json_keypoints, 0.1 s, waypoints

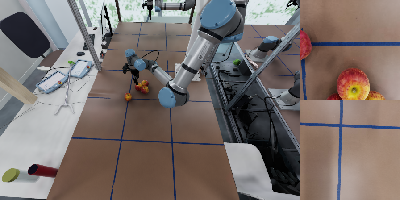R 430 -844 209, -3 -5 -100, 3 -100 5, 88. L 515 265 118, -11 0 -99, -2 -100 0, 87. Camera 370 1104 1006, 2 -57 -82, -100 -3 0
{"right": {"points": [434.2, -838.7, 328.6, 428.7, -790.7, 206.3, 432.1, -898.1, 211.3]}, "left": {"points": [528.7, 264.7, 237.1, 514.2, 211.4, 117.9, 516.6, 318.7, 117.9]}}

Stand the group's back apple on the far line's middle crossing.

{"left": {"points": [526.7, 264.8, 178.1, 512.8, 211.2, 58.9, 514.4, 318.7, 58.8]}}
